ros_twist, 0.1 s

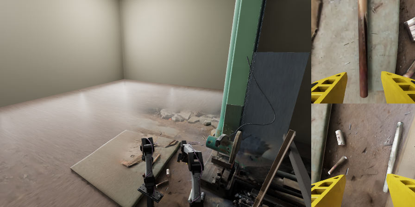R 349 81 269, 32 23 -92, 37 -92 -10, 61. L 273 432 167, 36 4 -93, 17 -99 2, 51. Camera -830 -450 1262, 77 55 -31, 58 -81 0

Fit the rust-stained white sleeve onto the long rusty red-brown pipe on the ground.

right_twist: {linear: {x: 0.019, y: 0.076, z: -0.073}, angular: {x: 0.03, y: 0.09, z: 0.08}}
right_gripper: {position: 0.060}
left_twist: {linear: {x: 0.000, y: 0.000, z: 0.000}, angular: {x: 0.00, y: 0.00, z: 0.00}}
left_gripper: {position: 0.051}
